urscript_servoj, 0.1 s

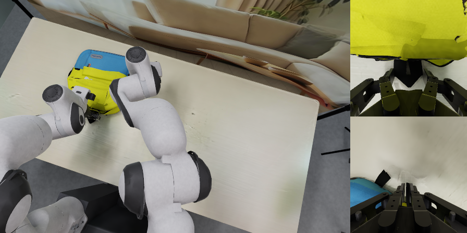R joints 4 49 25 -87 -22 135 52, 655 79 38, 3 7 -100, -88 -47 -6, 9. L joints -33 19 35 -146 -32 159 -14, 439 278 21, 0 0 -100, -1 -100 0, 55. Camera 324 -178 1003, 23 7 -97, 28 -96 0
servoj([0.0719, 0.8607, 0.4304, -1.5210, -0.3812, 2.3538, 0.9079]) # right
rq_move(227) # right
servoj([-0.5829, 0.3318, 0.6167, -2.5497, -0.5559, 2.7724, -0.2506]) # left
rq_move(91) # left

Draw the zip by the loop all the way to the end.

servoj([0.0682, 0.8890, 0.4330, -1.4642, -0.3739, 2.3466, 0.8879]) # right
rq_move(255) # right
servoj([-0.5789, 0.3344, 0.6049, -2.5520, -0.5602, 2.7794, -0.2379]) # left
rq_move(211) # left
